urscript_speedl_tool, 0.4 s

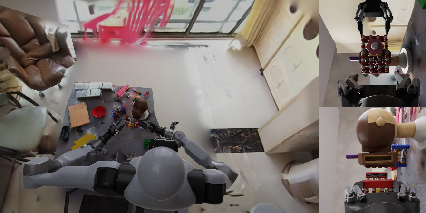R -130 1154 568, -93 -1 38, -1 100 0, 71. L -245 1156 573, 66 1 75, -2 100 0, 87. Camera 1291, 1 86 52, 100 -1 0

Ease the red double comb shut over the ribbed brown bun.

speedl(in_tool([0.000, 0.001, 0.001, 0.00, 0.00, 0.00]), a=5) # right
rq_move(101) # right
speedl(in_tool([-0.001, 0.000, 0.010, 0.02, 0.00, 0.00]), a=5) # left
rq_move(7) # left
